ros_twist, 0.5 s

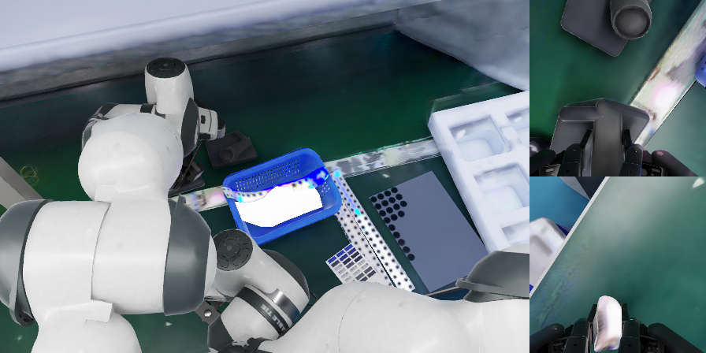R 266 126 28, 0 0 -100, 84 55 0, 27. L 587 181 69, -7 8 -99, -87 -50 2, 37. Camera 37 141 1045, 44 -13 -89, -29 -96 0

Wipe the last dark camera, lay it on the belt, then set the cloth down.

right_twist: {linear: {x: 0.000, y: 0.000, z: 0.000}, angular: {x: 0.00, y: 0.00, z: 0.00}}
right_gripper: {position: 0.000}
left_twist: {linear: {x: 0.069, y: -0.017, z: -0.036}, angular: {x: 0.02, y: -0.02, z: -0.22}}
left_gripper: {position: 0.000}
